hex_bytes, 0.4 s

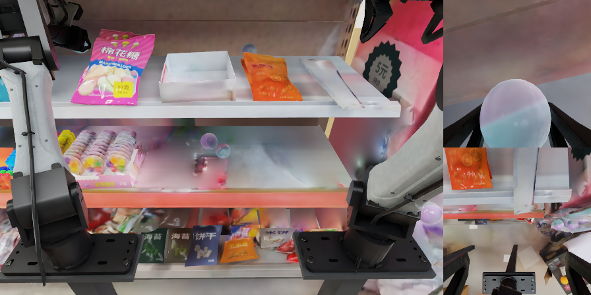R 279 103 443, -2 88 48, 100 2 0, 98. L -465 243 895, 3 50 87, 98 17 -13, 61. Camera 598, 0 60 80, 100 -1 0

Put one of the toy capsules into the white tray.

8008008008008008000008B37F079381F9F17AC6F7
